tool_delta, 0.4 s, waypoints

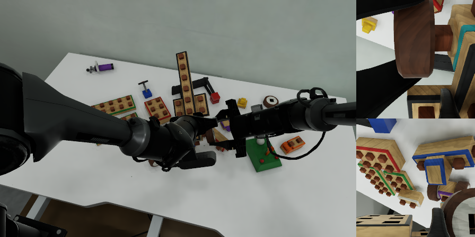R 96 512 310, -69 70 21, 14 42 -90, 51. L 36 489 333, 21 67 71, -95 31 -1, 31. Camera 643, 0 82 57, 100 0 0

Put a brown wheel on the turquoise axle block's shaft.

R497499505500500500459 L500501500500500500469
